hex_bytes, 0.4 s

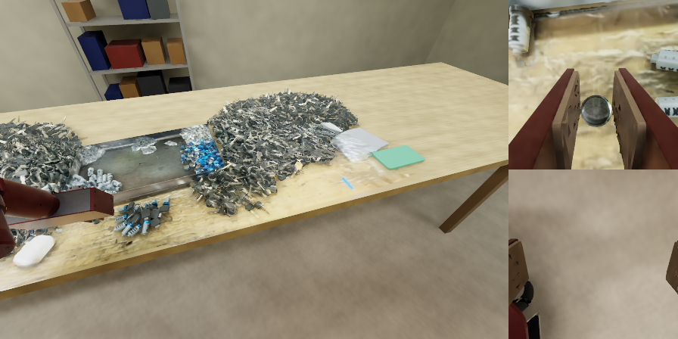R 414 888 -92, 1 99 14, 100 -2 4, 74. L -365 418 300, -12 87 48, 97 0 24, 15. Base. Camera 452, 0 67 74, 100 0 0

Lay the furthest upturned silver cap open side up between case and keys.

80080080080080080001177F7D67EB7FE7F8802E15800800800
